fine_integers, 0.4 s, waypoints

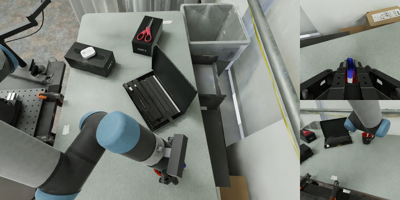R 689 -234 113, 54 -18 -82, -32 -95 0, 13. Camera 597 -280 659, 3 45 -89, 100 -7 -1
68869,-23448,11281,28706,-4707,8961,1295

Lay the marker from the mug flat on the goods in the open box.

70635,-24155,24121,28695,-4721,8965,8
